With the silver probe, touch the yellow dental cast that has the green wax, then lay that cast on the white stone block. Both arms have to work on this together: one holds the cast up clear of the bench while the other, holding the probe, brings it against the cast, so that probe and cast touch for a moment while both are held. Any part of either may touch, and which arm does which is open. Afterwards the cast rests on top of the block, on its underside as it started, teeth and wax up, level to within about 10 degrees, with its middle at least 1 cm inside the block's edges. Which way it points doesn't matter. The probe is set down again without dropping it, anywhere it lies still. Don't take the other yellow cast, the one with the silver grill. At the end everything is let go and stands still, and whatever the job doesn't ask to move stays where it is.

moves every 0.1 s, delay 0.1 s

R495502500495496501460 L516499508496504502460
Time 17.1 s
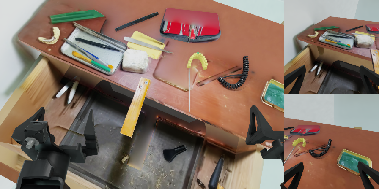C573 R572605277499533594600504500099e584605157 L462606276503537593600502496099e447604156

R489503502491492502460 L531500515491508503460
R486499504490489502460 L549493527490513504460
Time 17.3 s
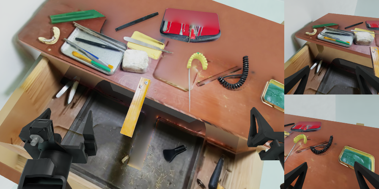C573 R571608276495540592600505503075e584605157 L465607276505542591600503493074e448605158

R483496507488488502464 L555494532488514505463
R482496507488487502480 L557498532486515505479
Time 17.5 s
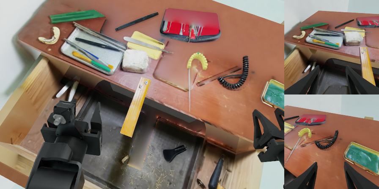C573 R568609276487549586599508510042e587605160 L475606281512549586598506483040e449605168

R481497507488487503494 L557501531485515505494
R484501506486487502500 L556502530485514505500
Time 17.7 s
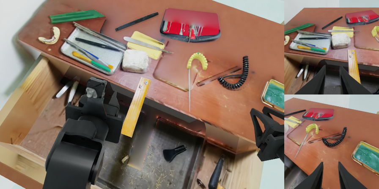C573 R563609276478556579597512519027e589604165 L486605287518559579596508472025e452604180

R483504506486487503500 L558504530485515504500
R484504507486487502500 L559507529485515504500
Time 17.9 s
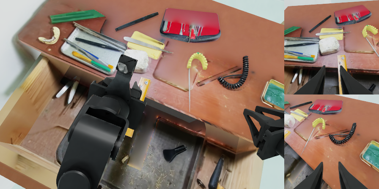C573 R559609277469564570595517527028e591603170 L497605292524567570592508462026e456601191

R483505506485487502500 L556510529484514506500
R483505507486487503500 L557514528483515506500e520466562
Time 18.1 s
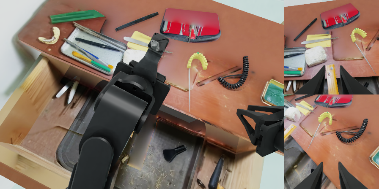C573 R556611277461571559592522533028e593602176 L509605298528574561587507452026e460597203

R483505507486488503500 L556516528483515506500e521458563
R488506505488491501500 L539518523487511508500
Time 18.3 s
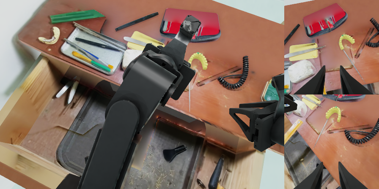C573 R552611277454575548587528539028e593601182 L521606303532580550581503442026e465590215

R491504505491492501500e516487525 L529519515488507505500
R495502503495496501500e516490516 L515517504492504503500
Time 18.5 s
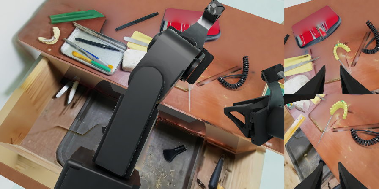C573 R549612278450577539584534542028e594599186 L529607308532585542577502436026e469583224

R504503504499499497500 L503512500495501502500e500492508
R501500503 L498505499e496497503
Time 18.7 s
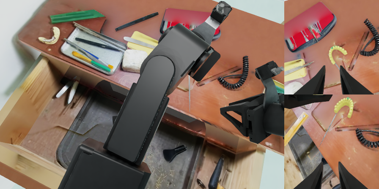C573 R548613278449579535583534544028e597597189 L532610308532587537575500434026e471580227

R501500502 L495502502
R500500502 L493501503
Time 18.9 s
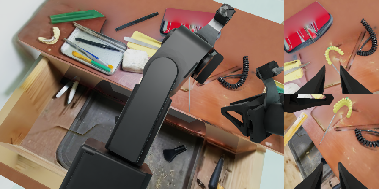C573 R548613278449579535583534543028e597597189 L533611308533587536575499433026e471580227

R501500502 L494501503
R501500502 L496501502
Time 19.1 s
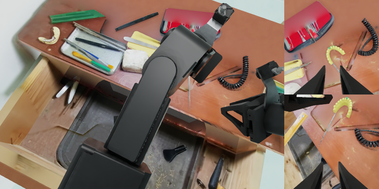C573 R548613278449579535583534543028e597597189 L532611308532588536575500434026e471580227

R500499502 L497501501
R500498502
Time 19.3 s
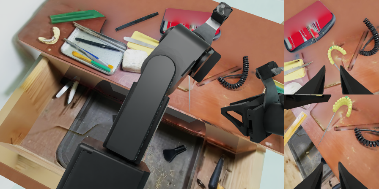C573 R549613278450579535583534543028e597597189 L532611308532588536575500434026e471579228

hold
hold
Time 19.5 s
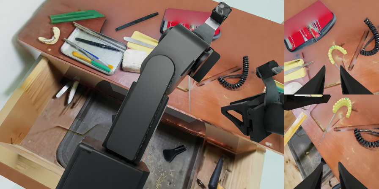C573 R549613278450579535583534543028e597597189 L532611308532588536575500434026e470579228

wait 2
L505510511
L509521521500501500500
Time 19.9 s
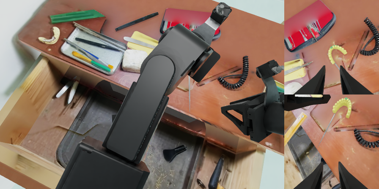C573 R549613278450579535583534543028e597597189 L532611309532587537575500434026e471578229

L507526515
Re515492505 L509526502497501501500
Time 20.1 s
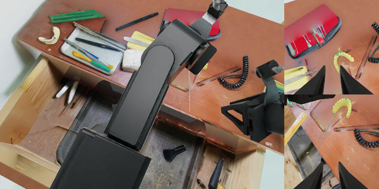C573 R549613278450579535583534543028e598597189 L532615315532587538575501434026e471575232

Re519490506 L509524495
R502501498500498498500 L507520496
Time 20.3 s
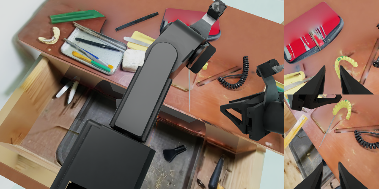C573 R548613279449579535584535543028e599596190 L533619316532587537575500434026e473573233

L507511499e502492506
R497499499 L508506499e502491507
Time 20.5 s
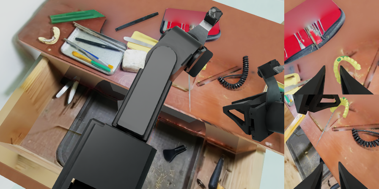C573 R550613278450579535584533543028e602595190 L533623315532588536575499434026e473572234

R497500499e511494504 L504502500501501501492
R498500499e511494504 L501502499500500501492
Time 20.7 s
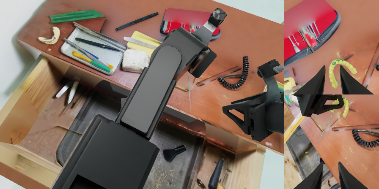C573 R549613279449579535584535543028e602595191 L535623315532588536574500433024e474571235

R502500499 L502502498500500500486
R502498502 L502501499500501500489
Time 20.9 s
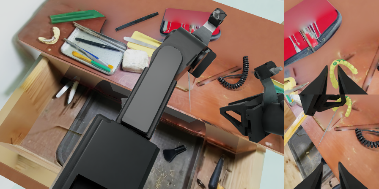C573 R548613278449579535583534543028e603594191 L535624315532588536575500433015e474570235

R501498501 L502502498500501500492
L501502499500500500493
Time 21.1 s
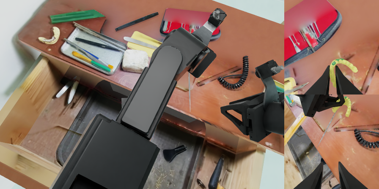C573 R549613278450579535583534543028e604594191 L535624315532588536575500433009e474570235

L501502498500500500495
L502501498499500500495
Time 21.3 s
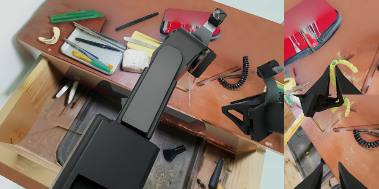C573 R549613278450579535584534543028e604594191 L535624315532588536575500433009e474570235

R492503505500505496500 L502497498
R486506510501511492500 L501492499
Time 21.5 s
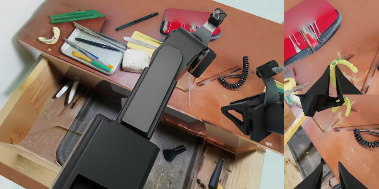C573 R550614279452580536585533541028e604594191 L535624315532588536575500433009e474570235

R474504511503511493500 L493480497500503499492
R467504509503510493500 L487469495501506498492
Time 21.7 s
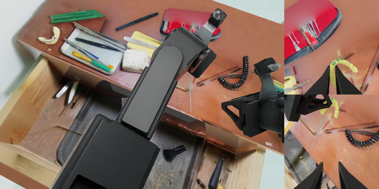C573 R549615281462583541591525533028e600595193 L534623314530589534574501432009e473570235

R473505509502511492500e472504513 L468467493503507497492
R475506510502512493500e472502515 L454477485502508497492
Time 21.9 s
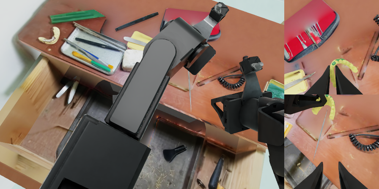C573 R544616284471584546595519524028e594596195 L531616314532589532570501428009e468571235

R477509511502512491500 L445489481501507498492e445515481
R474512509500512492500 L444492482501507499492e446509482
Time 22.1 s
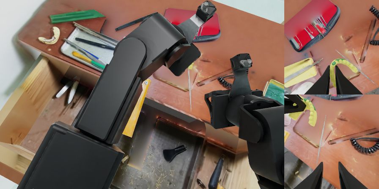C573 R541616286482584552598512515028e589597198 L521612310536588530565500424009e459574232

R473513509500511493500 L457493485502507501492
R475512510500512492500 L473495487501505498492
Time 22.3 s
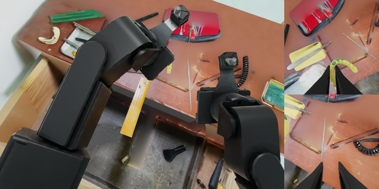C573 R537617289492584554600506506028e582597200 L509611308536589529561501421009e449575229

R484511505499507495500 L491498490501504498492
R488508500 L497499495
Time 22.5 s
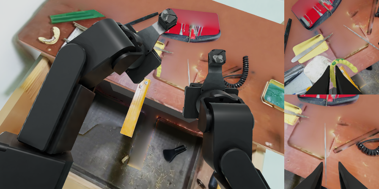C573 R533618291501583556600501497028e576597203 L505611306537589528558501419009e444575228

R499506498 L499499497
R502505499 L500500497
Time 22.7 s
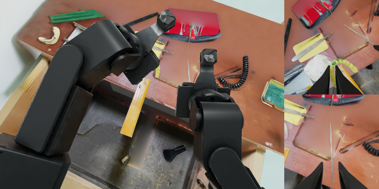C573 R531619291501583555600500498028e573597203 L505610306538588528558501418009e444575227

R502505499 L500501497
R501504499 L500501498
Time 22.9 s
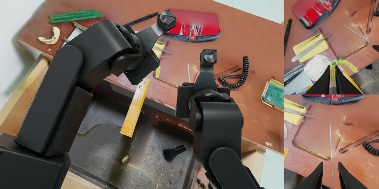C573 R532619291501583555600500497028e573597203 L505610305538588528557501418009e444576227

R501502499
hold
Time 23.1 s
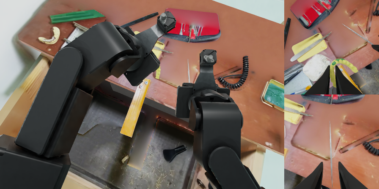C573 R532620291501584555600500497028e573597203 L505611305538588528558501418009e444576227

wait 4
R500507503500497500500
R501514506500495500500
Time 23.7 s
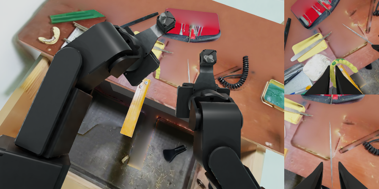C573 R531620291500584555600500499028e574597203 L505610305538588528558501418009e444576227

R506518504
R506517501
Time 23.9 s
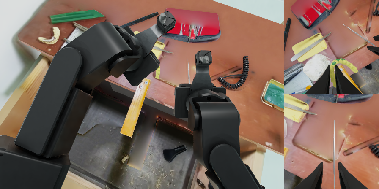C573 R531623292498583555600500502028e574597203 L505610305538588528558501418009e444576227

R502510500
R501506499
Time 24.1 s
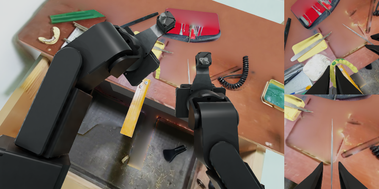C573 R531625292499583555600500502028e575597203 L505610305538588528558501418009e444576227

R501504499499501500492e504498503
R501504499499501500492e504498503
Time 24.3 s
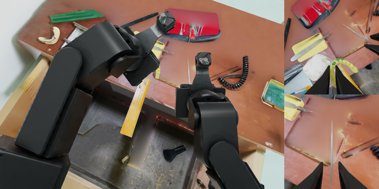C573 R532625293499583555600500501026e575596204 L505610305538588528558501418009e444576227

R501504499499499499485
R499504499499499499488
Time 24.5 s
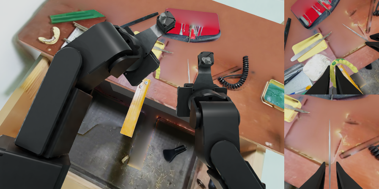C573 R532625293499583555600500500017e576596204 L505610305538588528558501418009e444576227

R499503499499499499491
R498504498499499499495
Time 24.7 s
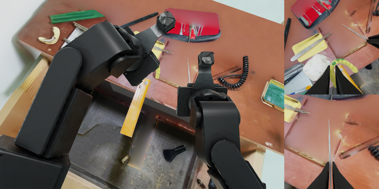C573 R533625293499583555600500501004e576596204 L505610305538588528558501418009e444576227

R498503498
R499503498
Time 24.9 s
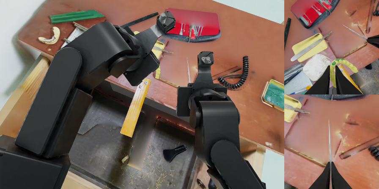C573 R532625293500583555600500501002e576596204 L505610305538588528558501418009e444576227

R499503498
R499503498
R499496498
R499488498
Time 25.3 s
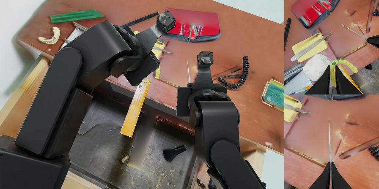C573 R532625293500584555600500501002e576596204 L505610305538588528558501418009e444576227

R499476498501490501498
R499464501504481502498
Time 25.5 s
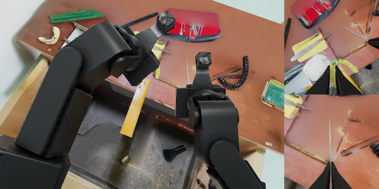C573 R531625291497586552600500505002e577596205 L505610305538588528558501418009e444576227

R505456502507480501498
R503452502508479502498
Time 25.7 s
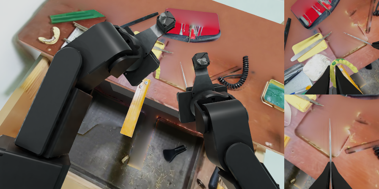C573 R531621289489586550598500520002e582595205 L505610305538588528558501418009e444576227

R494453496507478503499
R495456493507479502499
